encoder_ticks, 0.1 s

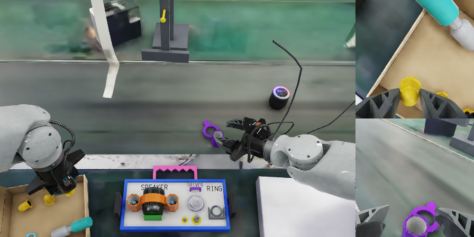R joints 20 -31 -55 -105 83 -15 4, 501 -133 88, 61 66 -44, 76 -65 7, 54. L joints 119 49 -94 -115 -21 -14 -46, 333 286 80, -2 -1 -100, -69 72 1, 19. Camera 0 11 855, 58 -1 -81, 0 -100 1
2270,1694,1426,854,2994,1881,2094,54,3399,2610,975,734,1810,1884,1530,19

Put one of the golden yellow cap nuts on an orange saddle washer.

2322,1662,1435,869,2955,1997,2136,55,3415,2635,897,723,1738,1893,1493,0
